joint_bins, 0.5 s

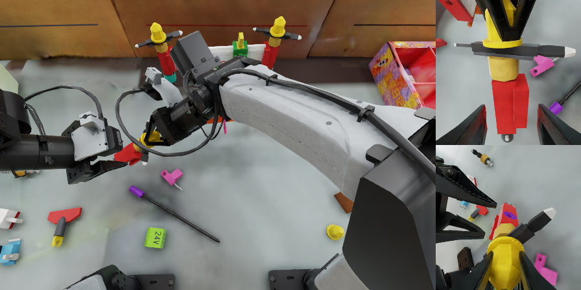R joints 33 107 80 -35 -46 1, 295 137 148, -12 78 -62, 65 -41 -64, 23. L joints 27 84 59 -62 40 103, 270 214 132, 31 -56 -77, -94 -28 -18, 49. Camera 80 6 553, 43 -1 -90, -3 -100 0

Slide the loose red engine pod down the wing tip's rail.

127 101 94 146 142 92 0 123 135 142 122 123 80 119
